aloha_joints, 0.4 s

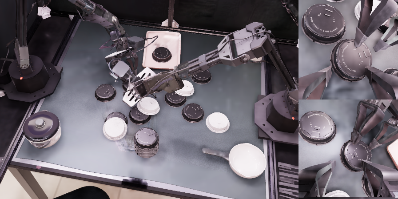R joints 9 36 -1 -52 45 65, 34 82 23, 49 42 -76, 85 -42 31, 54. L joints 37 18 33 -53 50 94, 96 108 21, -51 -41 -76, -84 44 33, 53. Camera -718 -121 982, 59 11 -80, 18 -98 0
[0.641, 0.313, 0.574, -0.932, 0.867, 1.638, 0.99, 0.163, 0.629, -0.014, -0.915, 0.788, 1.139, 1.00]

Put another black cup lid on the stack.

[0.579, 0.285, 0.615, -0.954, 0.855, 1.636, 1.00, 0.091, 0.618, -0.001, -0.921, 0.781, 1.122, 1.00]
